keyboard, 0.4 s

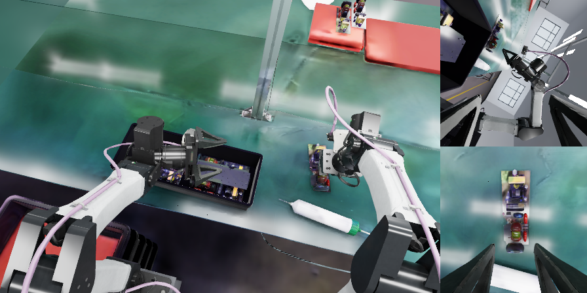R 324 710 304, 2 96 26, 99 0 -10, 49. L -3 604 288, 98 19 10, 12 -87 49, 87. Camera 814, 0 89 47, 100 0 0

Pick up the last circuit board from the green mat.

R> d3 f26 w7 i1 q1 l1 x1
